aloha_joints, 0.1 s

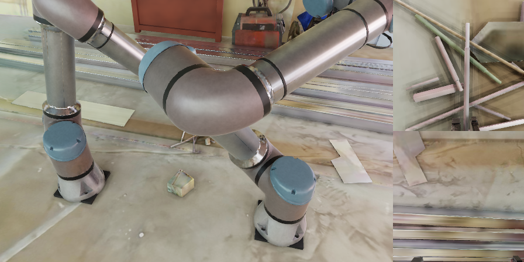R joints 44 -126 110 -94 -71 -41, 371 -398 413, 46 0 -89, 2 100 1, 88. L joints 40 -76 124 -138 -90 -132, 397 57 23, 0 0 -100, -99 14 0, 12. Camera -533 -204 795, 74 18 -65, 23 -97 0
[0.694, -1.329, 2.170, -2.414, -1.578, -2.296, 0.14, 0.766, -2.205, 1.928, -1.633, -1.232, -0.723, 1.00]

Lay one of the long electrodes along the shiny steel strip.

[0.691, -1.319, 2.172, -2.423, -1.578, -2.298, 0.13, 0.766, -2.205, 1.928, -1.633, -1.232, -0.723, 1.00]
